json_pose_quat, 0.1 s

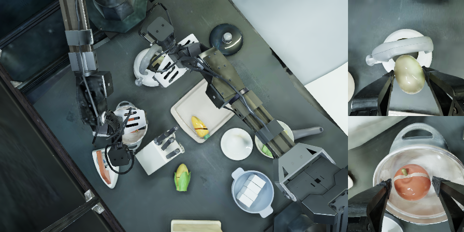R 204 -110 35, -16 13 -98, 86 -47 -21, 59. L 26 -186 105, 21 -52 -83, -97 -23 -10, 40. Camera 148 21 766, -8 -10 -99, -78 62 0
{"right": {"position": [0.204, -0.110, 0.035], "rotation": [0.099, -0.856, -0.506, 0.036], "gripper": 0.059}, "left": {"position": [0.026, -0.186, 0.105], "rotation": [0.142, 0.740, -0.605, 0.257], "gripper": 0.040}}

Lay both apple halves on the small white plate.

{"right": {"position": [0.203, -0.111, 0.033], "rotation": [0.098, -0.858, -0.502, 0.038]}, "left": {"position": [0.026, -0.185, 0.103], "rotation": [0.141, 0.740, -0.605, 0.256], "gripper": 0.022}}
